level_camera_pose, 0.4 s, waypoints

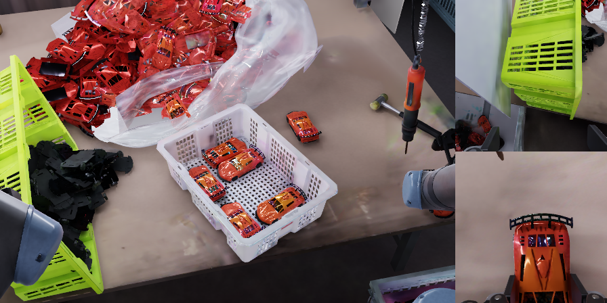R 520 1042 830, -9 94 33, 97 0 25, 57. L -384 670 475, -21 87 44, 90 0 43, 87. Camera 1095, 0 73 68, 100 0 0
R630760457491594533597500525057 L404668369479587544590500543087

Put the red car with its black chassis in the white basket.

R592739451506594533598500483030
